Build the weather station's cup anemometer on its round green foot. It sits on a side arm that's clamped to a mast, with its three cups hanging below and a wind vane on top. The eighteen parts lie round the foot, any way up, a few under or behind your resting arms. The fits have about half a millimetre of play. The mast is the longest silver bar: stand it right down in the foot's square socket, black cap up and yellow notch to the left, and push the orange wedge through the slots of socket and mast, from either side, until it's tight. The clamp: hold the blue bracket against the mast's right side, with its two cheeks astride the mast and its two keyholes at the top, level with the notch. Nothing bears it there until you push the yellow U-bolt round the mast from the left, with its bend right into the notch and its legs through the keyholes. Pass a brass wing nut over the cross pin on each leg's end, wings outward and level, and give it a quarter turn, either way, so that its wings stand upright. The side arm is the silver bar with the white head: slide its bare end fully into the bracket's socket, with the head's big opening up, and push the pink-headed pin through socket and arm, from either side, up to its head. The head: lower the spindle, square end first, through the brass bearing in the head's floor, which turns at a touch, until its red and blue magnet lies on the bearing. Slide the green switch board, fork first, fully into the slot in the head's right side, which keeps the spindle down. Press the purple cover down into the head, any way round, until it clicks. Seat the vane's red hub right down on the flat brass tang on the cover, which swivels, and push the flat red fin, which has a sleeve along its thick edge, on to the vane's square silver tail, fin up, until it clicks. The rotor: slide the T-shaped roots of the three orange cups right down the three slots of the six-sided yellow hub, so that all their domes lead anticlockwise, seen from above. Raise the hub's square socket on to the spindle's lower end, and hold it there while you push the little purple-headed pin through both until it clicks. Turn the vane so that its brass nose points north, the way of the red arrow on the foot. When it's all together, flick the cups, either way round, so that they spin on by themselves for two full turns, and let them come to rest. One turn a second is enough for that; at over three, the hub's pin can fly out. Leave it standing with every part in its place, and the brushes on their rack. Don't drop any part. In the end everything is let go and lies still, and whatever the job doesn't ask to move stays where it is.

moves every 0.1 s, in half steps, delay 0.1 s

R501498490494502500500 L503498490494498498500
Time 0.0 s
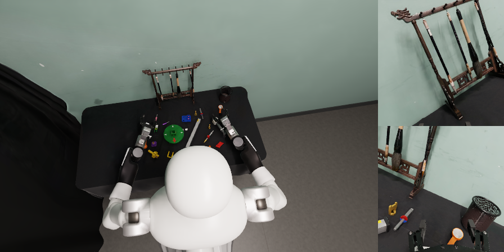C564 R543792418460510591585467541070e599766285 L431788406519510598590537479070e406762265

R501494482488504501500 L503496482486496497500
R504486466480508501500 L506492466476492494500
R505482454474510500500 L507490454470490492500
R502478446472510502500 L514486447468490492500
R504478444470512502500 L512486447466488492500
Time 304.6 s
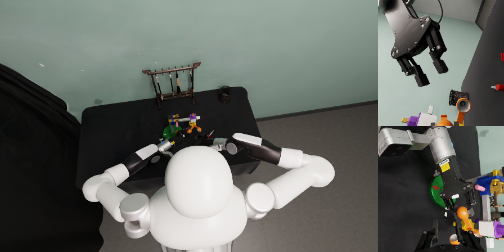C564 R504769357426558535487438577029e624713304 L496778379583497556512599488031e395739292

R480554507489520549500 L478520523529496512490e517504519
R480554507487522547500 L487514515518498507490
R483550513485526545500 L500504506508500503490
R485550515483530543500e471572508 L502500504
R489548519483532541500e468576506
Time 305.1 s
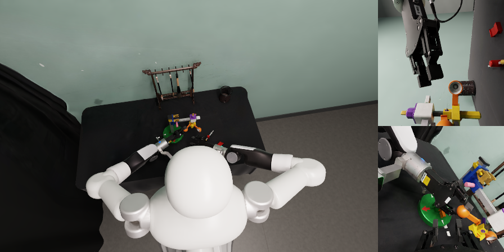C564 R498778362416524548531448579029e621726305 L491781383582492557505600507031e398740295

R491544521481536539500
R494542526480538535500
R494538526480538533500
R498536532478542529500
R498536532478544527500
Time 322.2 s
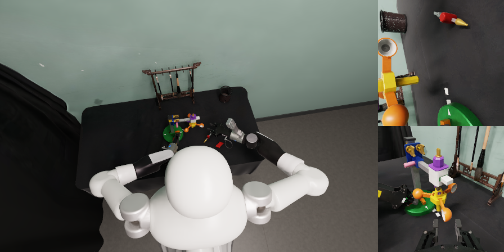C564 R527781383415526545547500588035e625726296 L481806385520556581487583446000e401742297

R579568453485496461510 L512524533
R579566453482494463500 L514522531
R577566455482494463500 L507514519
R575564457484496463500 L506504506e507496509
R558546466488496471500 L504502500
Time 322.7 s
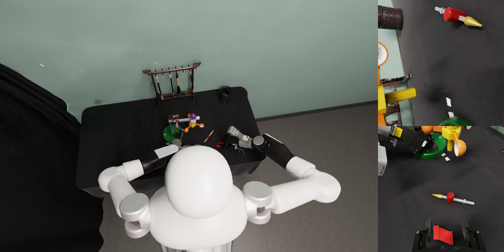C564 R546801368428561532540500592050e630719289 L483810392517558580489582443000e408745302

R544532479491498479500
R524512496497500490500
R512500505
R509496511
R509496511
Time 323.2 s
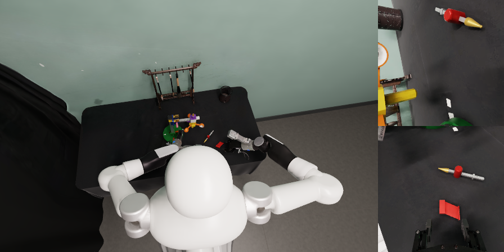C564 R552807363435571526538501593050e630717288 L484810392517558580488582444000e408744302

R509496511
R509496511
R507496509
R504496506
R502498504
hold
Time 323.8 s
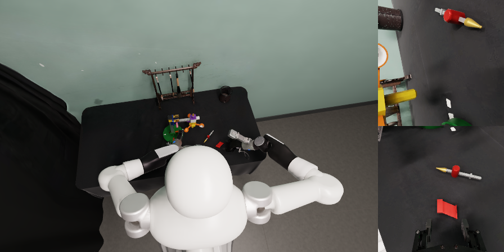C564 R553806364435571527538500592050e630717288 L484810392517558580488582444000e408744303

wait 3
R485516507 L498500500
R473530514500500502500 L494500500
R474528506 L494500500
R478526502 L494500500
R480524505 L494498498
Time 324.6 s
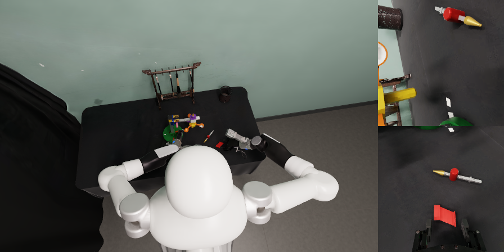C564 R549810367435571528539500592050e629720291 L483810392517558580488582444000e408744302

R478522502 L492498497
R488516499 L494500500
R490514497 L496500500
R490516499 L496500500
R486516499 L494500500500500502500
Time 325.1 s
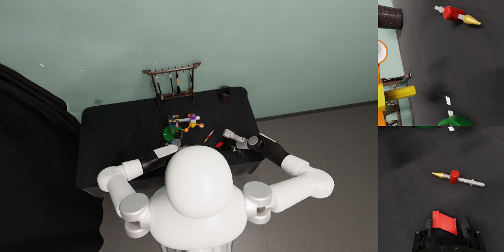C564 R546814368435571527539500592050e627723294 L482810391517558580488582444000e407744302

R486516499 L494500500
R490512497 L494500500
R494508496500498500460 L492498501
R498506496500498500460 L492498499
R498506496500500500460 L494498500
